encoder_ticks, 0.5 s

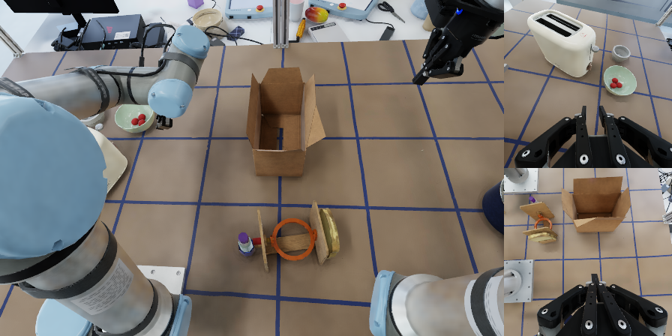R joints 75 -94 98 -91 -75 -104, 486 -301 312, 1 26 -97, 100 -3 0, 0. L joints -94 -104 -112 -57 123 -106, 510 349 144, -1 54 -84, 98 17 10, 30. Camera 1 -2 775, 49 10 -87, 6 -100 -8
2897,976,3166,1010,1193,859,0,978,870,777,1401,3447,838,30

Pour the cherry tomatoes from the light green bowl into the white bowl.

2897,976,3166,1010,1193,859,0,1014,823,793,1433,3465,795,29
